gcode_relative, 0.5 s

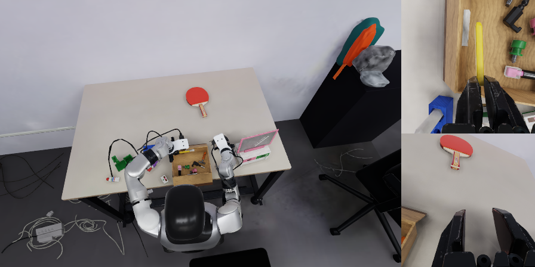R 416 -168 127, 92 6 -38, 20 -91 35, 30. L 365 59 97, 24 -27 -93, -97 -16 -20, 7. Camera -134 -40 1051, 54 -2 -84, -5 -100 -1

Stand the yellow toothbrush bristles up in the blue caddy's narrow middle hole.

T1 G91 G1 X0.0 Y0.0 Z0.0 A0.0 B0.0 C0.0 S30.3
T2 G91 G1 X-1.3 Y33.2 Z16.1 A13.7 B-5.3 C-13.6 S0.0
